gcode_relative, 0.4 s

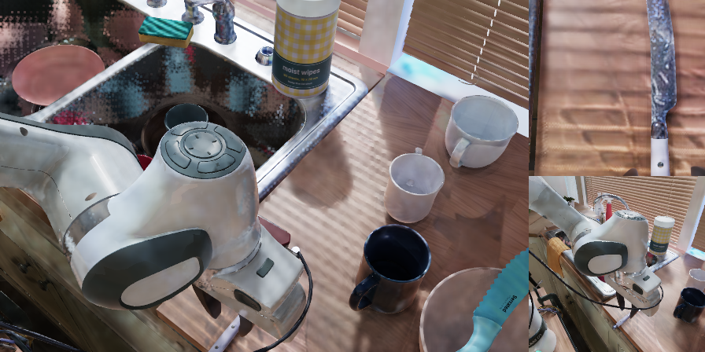R 291 -173 36, 1 -1 -100, 5 -100 1, 40. Camera 75 -394 716, 50 38 -78, 61 -79 0

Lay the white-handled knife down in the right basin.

G91 G1 X0.2 Y0.0 Z-3.7 A0.0 B0.0 C0.0 S40.3
